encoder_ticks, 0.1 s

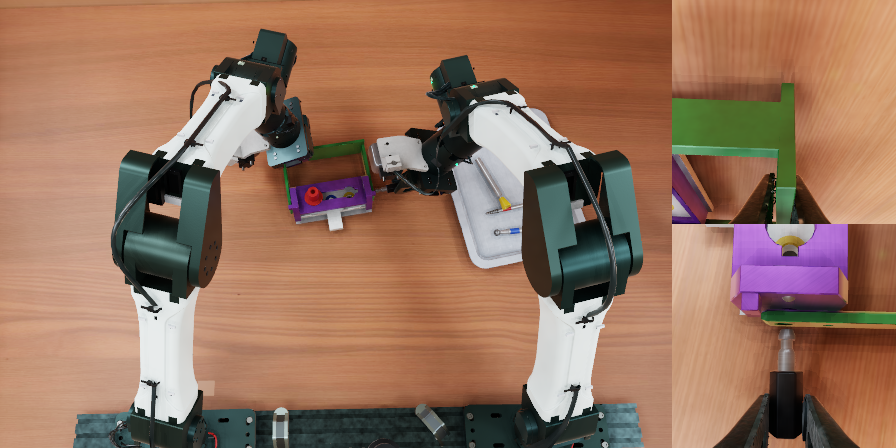R joints 13 126 88 -52 -30 -86, 380 -77 34, -9 50 -86, 99 17 0, 14. L joints -16 131 102 -53 17 -115, 442 79 35, 5 -31 -95, 99 15 1, 5. Camera 17 19 892, 33 1 -95, -2 -100 -2
2200,3476,3051,1460,1703,1065,14,1868,3541,3209,1448,2241,738,5

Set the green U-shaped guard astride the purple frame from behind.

2204,3480,3057,1454,1703,1069,0,1870,3556,3235,1425,2244,739,0
